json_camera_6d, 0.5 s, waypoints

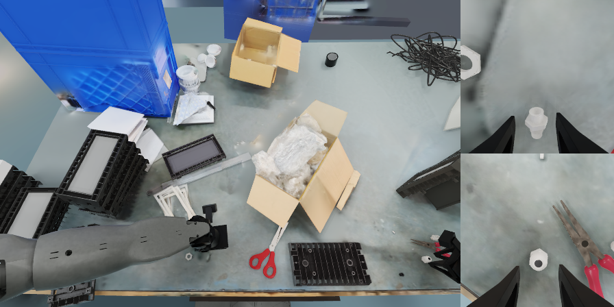R 644 334 711, -22 28 94, 76 -55 34, 37. L -41 294 764, 20 44 87, 98 -17 -14, 37. Base. Head 0 58. Camera 819, 0 -53 -85
{"right": {"position": [0.644, 0.334, 0.711], "rotation": [-0.607, -0.789, 0.091, 0.764, -0.547, 0.342], "gripper": 0.037}, "left": {"position": [-0.041, 0.294, 0.764], "rotation": [-0.091, -0.879, 0.468, 0.975, -0.173, -0.136], "gripper": 0.037}, "base": [0.000, 0.000, 0.000], "head": [0.000, 1.016]}

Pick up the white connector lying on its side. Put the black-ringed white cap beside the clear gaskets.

{"right": {"position": [0.643, 0.336, 0.721], "rotation": [-0.604, -0.791, 0.096, 0.767, -0.545, 0.338], "gripper": 0.038}, "left": {"position": [-0.042, 0.290, 0.766], "rotation": [-0.089, -0.878, 0.470, 0.976, -0.171, -0.135], "gripper": 0.036}, "base": [0.000, 0.000, 0.000], "head": [0.000, 1.016]}
